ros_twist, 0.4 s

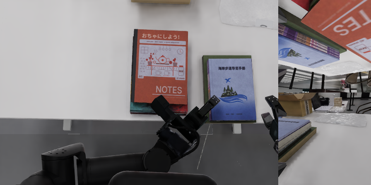R 371 -363 76, 81 31 -49, -46 -17 -87, 80. L 355 -177 81, 65 -58 -49, 38 -32 87, 80. Camera 138 31 1152, 22 2 -98, 9 -100 0

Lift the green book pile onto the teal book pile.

right_twist: {linear: {x: 0.000, y: -0.001, z: 0.000}, angular: {x: 0.00, y: 0.00, z: 0.00}}
right_gripper: {position: 0.080}
left_twist: {linear: {x: 0.000, y: -0.001, z: 0.002}, angular: {x: 0.00, y: 0.00, z: 0.00}}
left_gripper: {position: 0.081}
